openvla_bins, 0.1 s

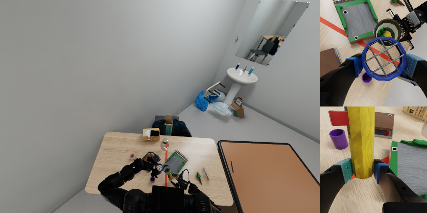R 88 580 1008, -81 -13 58, 52 -61 59, 30. L -12 454 907, 63 48 61, 41 47 -79, 61. Camera 1195, 2 -70 -72

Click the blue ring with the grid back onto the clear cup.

128 128 128 128 128 128 0 132 128 129 126 127 128 54
